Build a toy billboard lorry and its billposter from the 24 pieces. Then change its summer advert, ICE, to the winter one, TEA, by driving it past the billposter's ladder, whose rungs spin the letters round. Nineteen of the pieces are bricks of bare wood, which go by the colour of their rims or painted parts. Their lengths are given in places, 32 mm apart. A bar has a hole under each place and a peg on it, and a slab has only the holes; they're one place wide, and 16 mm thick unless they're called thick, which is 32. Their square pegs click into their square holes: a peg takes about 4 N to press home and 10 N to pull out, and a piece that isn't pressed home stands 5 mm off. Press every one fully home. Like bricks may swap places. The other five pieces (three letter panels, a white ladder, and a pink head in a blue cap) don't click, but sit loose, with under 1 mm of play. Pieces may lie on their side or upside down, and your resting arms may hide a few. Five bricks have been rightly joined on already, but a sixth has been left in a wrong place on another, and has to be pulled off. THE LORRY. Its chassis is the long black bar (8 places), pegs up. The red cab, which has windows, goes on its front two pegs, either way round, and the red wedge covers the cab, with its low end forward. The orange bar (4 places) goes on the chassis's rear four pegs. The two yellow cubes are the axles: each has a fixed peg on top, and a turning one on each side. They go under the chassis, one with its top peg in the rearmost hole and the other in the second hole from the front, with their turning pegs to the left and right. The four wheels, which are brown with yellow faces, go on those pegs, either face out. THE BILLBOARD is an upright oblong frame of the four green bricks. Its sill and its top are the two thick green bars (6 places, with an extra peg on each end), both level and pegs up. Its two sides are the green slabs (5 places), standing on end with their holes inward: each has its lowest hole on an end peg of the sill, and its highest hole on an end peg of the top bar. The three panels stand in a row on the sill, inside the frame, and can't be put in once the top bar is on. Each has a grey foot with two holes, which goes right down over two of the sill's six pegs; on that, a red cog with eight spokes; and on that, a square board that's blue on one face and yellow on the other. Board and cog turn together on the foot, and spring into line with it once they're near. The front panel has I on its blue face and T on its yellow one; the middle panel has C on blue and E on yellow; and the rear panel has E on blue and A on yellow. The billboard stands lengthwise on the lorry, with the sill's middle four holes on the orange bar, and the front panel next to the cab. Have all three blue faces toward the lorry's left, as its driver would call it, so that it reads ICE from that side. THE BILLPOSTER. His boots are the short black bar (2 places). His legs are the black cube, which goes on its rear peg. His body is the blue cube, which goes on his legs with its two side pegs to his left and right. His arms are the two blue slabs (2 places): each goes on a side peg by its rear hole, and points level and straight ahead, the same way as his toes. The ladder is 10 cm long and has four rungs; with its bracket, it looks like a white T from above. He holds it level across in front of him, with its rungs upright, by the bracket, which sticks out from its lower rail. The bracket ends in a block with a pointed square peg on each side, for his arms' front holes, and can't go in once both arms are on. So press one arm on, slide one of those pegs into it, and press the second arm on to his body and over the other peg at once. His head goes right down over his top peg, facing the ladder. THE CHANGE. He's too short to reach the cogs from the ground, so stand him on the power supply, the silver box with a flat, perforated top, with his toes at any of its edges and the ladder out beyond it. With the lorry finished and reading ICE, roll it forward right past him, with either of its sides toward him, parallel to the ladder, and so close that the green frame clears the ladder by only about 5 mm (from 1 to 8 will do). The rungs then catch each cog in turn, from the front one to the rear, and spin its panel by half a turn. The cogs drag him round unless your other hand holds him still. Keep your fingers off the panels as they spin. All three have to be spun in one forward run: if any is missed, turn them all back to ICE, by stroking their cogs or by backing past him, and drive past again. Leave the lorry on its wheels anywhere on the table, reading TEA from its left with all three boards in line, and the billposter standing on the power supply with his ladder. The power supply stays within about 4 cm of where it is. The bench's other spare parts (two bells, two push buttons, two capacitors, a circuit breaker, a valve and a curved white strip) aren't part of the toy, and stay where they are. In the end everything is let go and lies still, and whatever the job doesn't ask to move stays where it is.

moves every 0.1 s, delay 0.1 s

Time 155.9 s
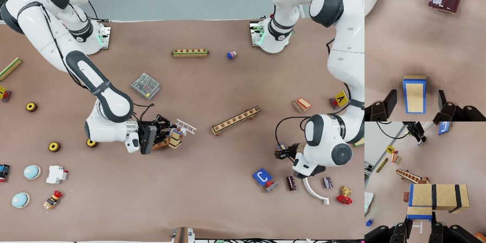C570 R485728326582555519472566431031e376629400 L613757308492597525405500469066e625629394

L502497501
L502499501
hold
hold
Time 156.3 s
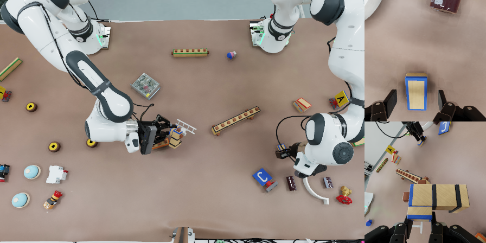C570 R485728326582555519472566431031e376629400 L613756308492597524405500469066e625628395

hold
L500501500500501500460
L500501499500501500460
L500501499500501500460
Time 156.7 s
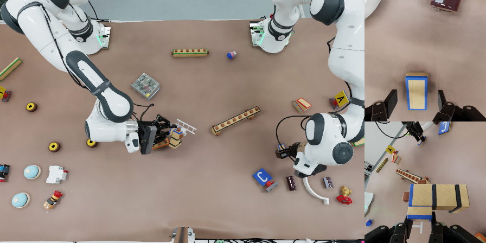C570 R485728326582555519472566431031e376629400 L613756309492597525405500469049e625628395

L501501499500501500460
L501501499500501500466
L501501499500501500470
L501501499500501500470
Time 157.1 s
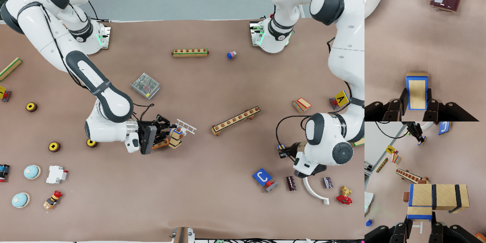C570 R485728326582555519472566431031e376629400 L613756309492597525405500469031e624628395

L501501499500501500470
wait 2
R505501506498499499490 L500489499
R509503511496497497490 L500476500
R513504515494496496490 L492464503500505504490
R515504516494496496490 L483454508500508507490
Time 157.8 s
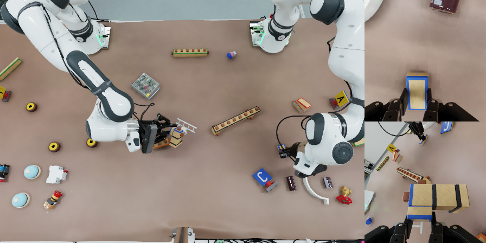C570 R486729329582554520475565428031e377629400 L613754308493597524404500470030e624627396

R513503511495498496490 L480456510500509508490
R513502509495499496490 L472457515500511511490
R513502508495499496490 L468459519500512514490
R513502507495499496490 L468464520501512515490
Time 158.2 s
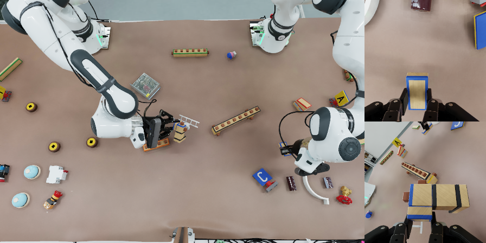C570 R489730334581554522480562424031e377629400 L608742309490597524402494483030e624621400

R514502508495499495490 L467463521501512516490
R515503508495499495490 L465462521500513516490
R514503507495500495490 L468466519500512515490
R516504508495499495490 L464467521499514516490
